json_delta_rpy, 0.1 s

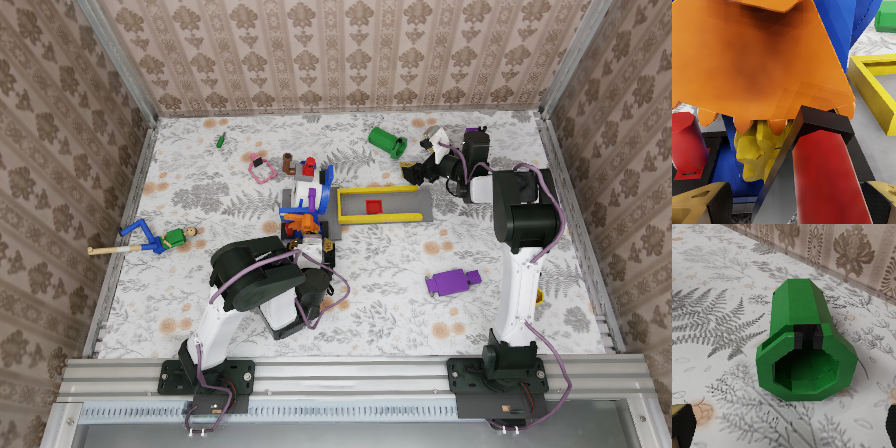R 545 -178 56, 63 71 -32, 75 -66 0, 87. L 305 87 30, 98 -2 -19, -3 -100 -3, 59. Camera -158 1 948, 49 3 -87, 0 -100 -3

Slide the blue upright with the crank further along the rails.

{"right": {"grip": 0.94}, "left": {"position": {"x": -5.9, "y": 0.2, "z": 0.1}, "rotation": {"roll": 0.0, "pitch": 0.1, "yaw": -0.2}}}
